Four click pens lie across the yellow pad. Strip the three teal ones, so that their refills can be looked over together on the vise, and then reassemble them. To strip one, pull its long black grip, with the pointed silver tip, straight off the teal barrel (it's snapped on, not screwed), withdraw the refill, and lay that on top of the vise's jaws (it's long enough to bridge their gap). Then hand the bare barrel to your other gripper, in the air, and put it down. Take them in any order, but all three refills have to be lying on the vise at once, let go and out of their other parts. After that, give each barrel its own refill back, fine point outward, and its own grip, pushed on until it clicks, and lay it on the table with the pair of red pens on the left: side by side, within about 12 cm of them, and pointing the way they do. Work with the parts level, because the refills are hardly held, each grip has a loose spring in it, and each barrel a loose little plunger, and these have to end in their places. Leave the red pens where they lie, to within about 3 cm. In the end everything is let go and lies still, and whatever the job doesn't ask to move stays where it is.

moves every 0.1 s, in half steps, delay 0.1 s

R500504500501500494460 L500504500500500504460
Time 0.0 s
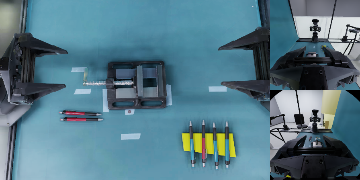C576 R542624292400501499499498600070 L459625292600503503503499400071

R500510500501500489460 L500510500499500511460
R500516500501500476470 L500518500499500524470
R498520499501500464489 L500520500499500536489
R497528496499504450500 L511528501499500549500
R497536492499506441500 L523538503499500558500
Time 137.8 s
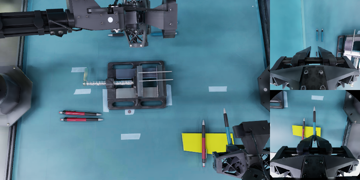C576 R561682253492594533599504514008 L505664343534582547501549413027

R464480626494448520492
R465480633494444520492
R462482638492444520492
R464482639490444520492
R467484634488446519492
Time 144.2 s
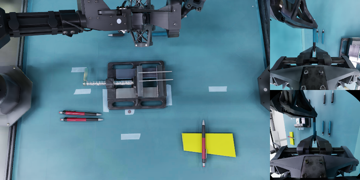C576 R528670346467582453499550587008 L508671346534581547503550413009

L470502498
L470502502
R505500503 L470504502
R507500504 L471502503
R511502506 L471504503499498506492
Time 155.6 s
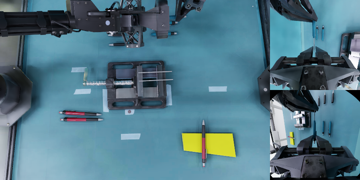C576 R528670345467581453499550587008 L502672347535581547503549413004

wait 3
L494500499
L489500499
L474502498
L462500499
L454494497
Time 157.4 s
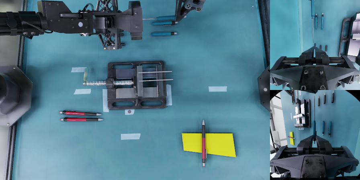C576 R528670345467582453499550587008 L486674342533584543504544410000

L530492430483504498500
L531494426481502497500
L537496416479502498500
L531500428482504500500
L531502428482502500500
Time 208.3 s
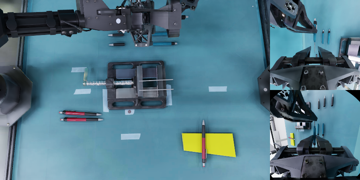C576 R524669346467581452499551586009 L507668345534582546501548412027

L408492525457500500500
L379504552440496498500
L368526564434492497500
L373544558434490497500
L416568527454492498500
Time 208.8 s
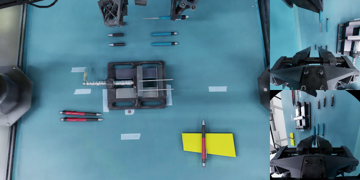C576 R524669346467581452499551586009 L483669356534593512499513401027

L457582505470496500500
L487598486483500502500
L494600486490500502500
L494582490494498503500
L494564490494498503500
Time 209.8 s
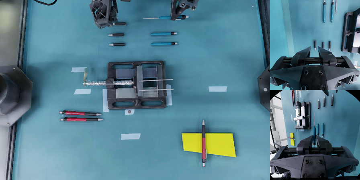C576 R524669346467581452499551586009 L479686357536593502501502400027

L491520491
L495514493
L496508495
L497504496
hold
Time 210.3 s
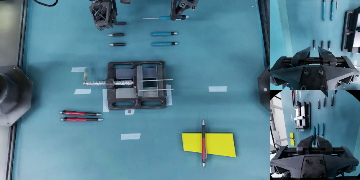C576 R524669346467581452499551586009 L478689356534594500501500400027

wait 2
L502502501500498500500
L504502505500496500500
L507508508500494500500
L509516509501492498500
L511526510502494496500
L509534509
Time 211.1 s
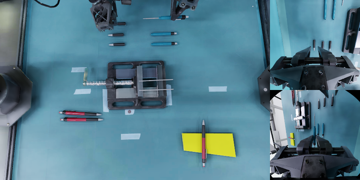C576 R524669346467581452499551586009 L479692357534594501504499400027

L507534504
L504530502
L501514503
L501504503
hold
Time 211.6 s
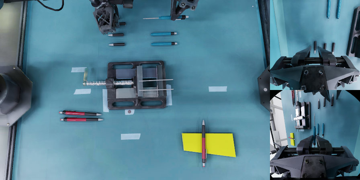C576 R524669346467581452499551586009 L479697358535594501505499400027

hold
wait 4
L500502500502500501473
L500502500501500503473
L499502497499500502486
L499500497499500502492
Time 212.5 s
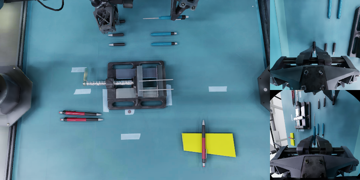C576 R524669346467581452499551586009 L479697358535594502505501400009

L499502497499500502492
L502502496499500502492
L500486496
L501472494
L506438488511502501492
L515402483526502498492
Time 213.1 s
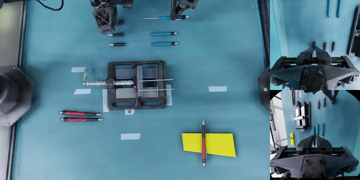C576 R524669346467581452499551586009 L478697358533595502505500400009

L527388469544504498492
L535394458555508497492
L536406453560512497492
L534412457560512497492
L532426469548510498492
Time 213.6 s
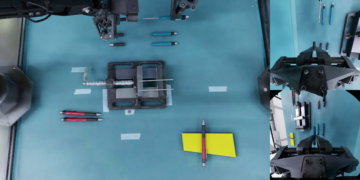C576 R524669346467581452499551586009 L482678349531588535505535406009

L532440478537510499492
L532462490522506498492
L536472501513502497492
L537476503505500494492
L536482501
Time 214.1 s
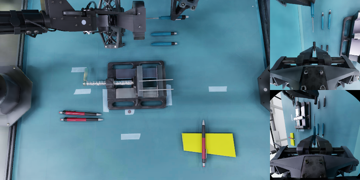C576 R524669346467581452499551586009 L487673347532583546500549413009

L528484499
L521484499
L514484498
L516484499
L514486498
L514484498
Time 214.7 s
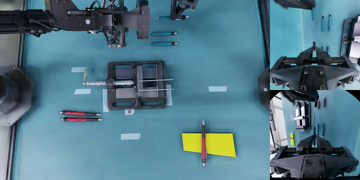C576 R524669346467581452499551586009 L489672347532582546500549413009

L512488499
L507490499
L504496500
hold
hold
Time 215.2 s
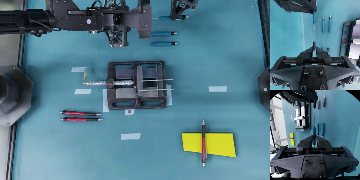C576 R524669346467581452499551586009 L491671347534582547501549413009

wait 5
L502498501501500503492
hold
L506502497500498509492
L506504497500496513492
L509502496500496513492
L509502496500496513492
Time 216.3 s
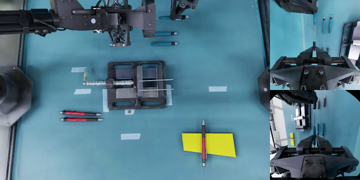C576 R524669346467581452499551586009 L492670346528583548501550413009

L506504497501496512492
L504502497500498509492
L504502497
hold
hold
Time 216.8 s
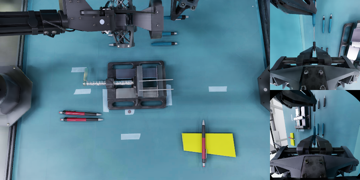C576 R524669346467581452499551586009 L493670346523584548501549413009

hold
hold
hold
hold
hold
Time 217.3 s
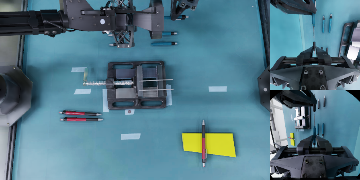C576 R524669346467581452499551586009 L493671346523585548500549413009

hold
L502502501
L506500501
L510500503
L513500500
L516500499
L514502498
L515502497
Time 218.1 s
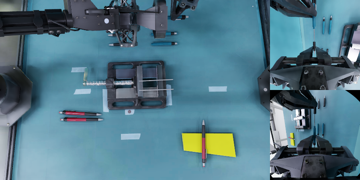C576 R524669346467581452499551586009 L496671347523585548500550413009

L515500497
L513498496
L514498498
L516500499
L513498500
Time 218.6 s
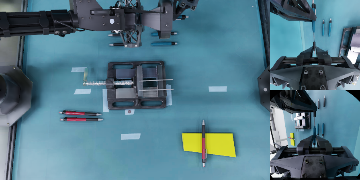C576 R524669346467581452499551586009 L499671346523585548500549413009

L512500499
L516498499
L514498498
L514498498
L514500498
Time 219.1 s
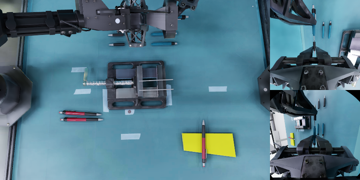C576 R524669346467581452499551586009 L502671346522585548500549413009

L514496498
L517496498
L521496495
R496500495 L500500500500500500492
R495498497 L500500500
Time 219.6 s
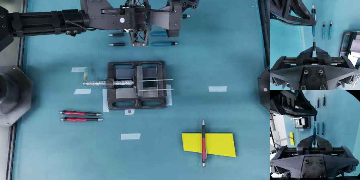C576 R525670347468582452500551586009 L503672347520585548500549413009

R493498496
R493498496
R494500495
R493498496 L500498500
R494498495 L500496500
R495498497 L499498497
R494498495 L499496497
R494498495 L499494497
R494500495 L499496497
R494500495 L499494497
R494500495 L501494498
R496500495 L500494496
R497500494 L499494497
R496500495 L501496498
R496500495 L502494496
R497500494 L500496496
L496498498
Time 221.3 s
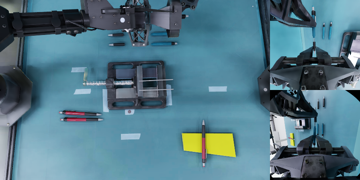C576 R524669346467581452500550586009 L503672347521585548500549413009

R504502500 L495496502
R504500502 L495498502
R504502505 L496496503
R505502503 L496498503
R503502504 L496500503
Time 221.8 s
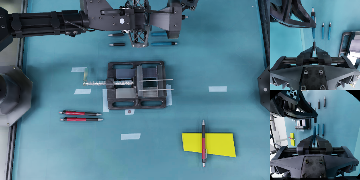C576 R524669346467581452499551586009 L503671346521585548500549413009

R503502504 L498500504
R503502504
R503502504
L498498504
L500496504
L501498503
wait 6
L503500499
L507498499
L512498499500500496492
L513500500
L514500498
L514500498
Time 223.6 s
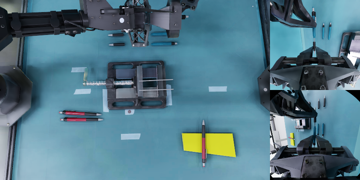C576 R524669346467581452499551586009 L503671347522585548500549413009

L512504499500500496492
L510506498
L508506497
L505506498
L504506500
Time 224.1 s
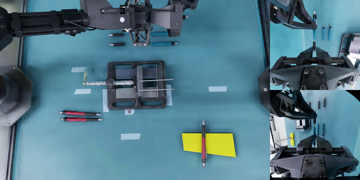C576 R524669346467581452499551586009 L505670347524584548501549413009

L504508497
L503506499
L504502497
L502504496
L502502496
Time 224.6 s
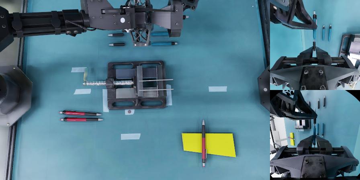C576 R524670346467581452499551586009 L505671347524584548501549413009

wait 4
L503502499
L504502500
L505502498
R499498497 L508502497
R497498496 L513500497
R499498497 L517500498
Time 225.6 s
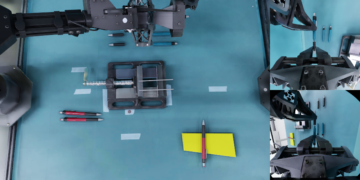C576 R525670347467581452500551586009 L507671347524584548502550413009

L517500498
L517500498
R496498498 L519498498
R496498495 L522500496
R492496494 L525500495
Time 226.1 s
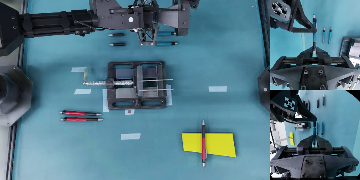C576 R526670347468582452500550586009 L509671348522584549502550413009

R490498493 L528498494
R489496490 L521498490
R487494491 L514496489
R486496488 L515496488
R486494488 L513496489
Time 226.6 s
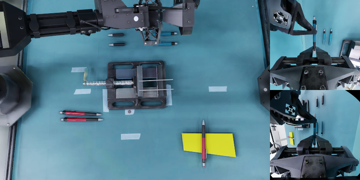C576 R527670348469582452501550586009 L511672348521585549503549413009

R486496488 L506496488501506498492
R484496487 L500496487501506498492
R486496488 L495496488
R484496487 L488496489
R486494488 L486496488
R488494489 L484494492
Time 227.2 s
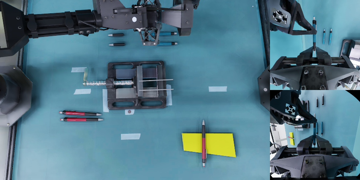C576 R526670347468582452500551586009 L510672348523584549501550413009

R493496492 L490494493
R497496494 L492498494
R498498495 L494498495
R497496496 L494498495
R498496499 L494498495
R499498497 L496496495
R499498497 L496498495
R497498496 L495498493
L497496494
L496498495
R498496499 L496496495
L494496495
L496496495
L495498493
L496496495
L488498496
L484498496
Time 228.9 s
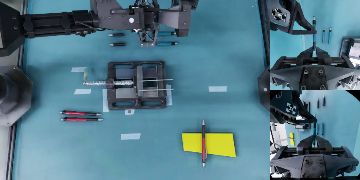C576 R525670347467581452500551586009 L509671347523584549501550413009

L481498497
R501498503 L483496498
R503500504 L486498502
R504500505 L488498501
R506500505 L488500501
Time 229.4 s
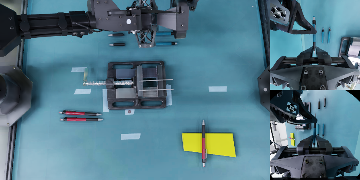C576 R524670346467581451499551586009 L509671346524584548501550413009

R506500505 L488498501
R506502505 L488496501
R504500505 L489498503
R506500505 L492498503
R507500508 L494500503
R506502505 L495500504
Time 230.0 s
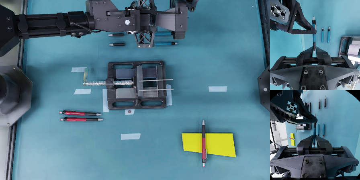C576 R523670345467581451499551586009 L508671346524584548500550413009

R506502505 L495498504
R506502505501502498519 L495500504
R506502505501502498519 L496500503
R505502507501502498514
L505494498
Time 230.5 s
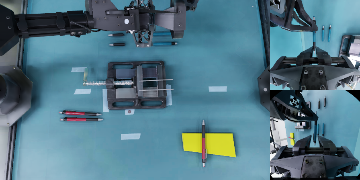C576 R524670346468582452499550586026 L506672347522585548501550413009

L507494495
L507496495
L506496497
R501494503 L507496495
R503488506 L506496497
R507476513 L505498496
R510466519 L505494498
R510466519 L495496497
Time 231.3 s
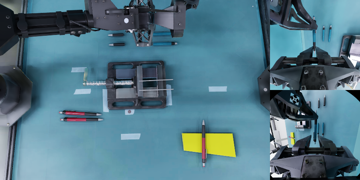C576 R525668347468581451499551586026 L506672347523584549501550413009

R509470518 L483498498
R502480510 L461502493499504502492
R499490506 L443506493497506501492
R498494504 L435510487496514503492
R498494504 L431510485496520503492
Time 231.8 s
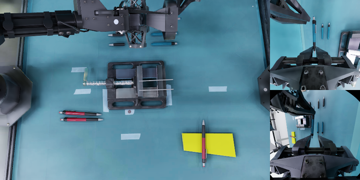C576 R527664349468581451499551586026 L500670344527584547496549413009

R498494504 L441514479493530505492
R498496504 L455516470491536504492
R499496502 L466518457490546506492
R497496501 L467520451488552505492
L463520440486562509492
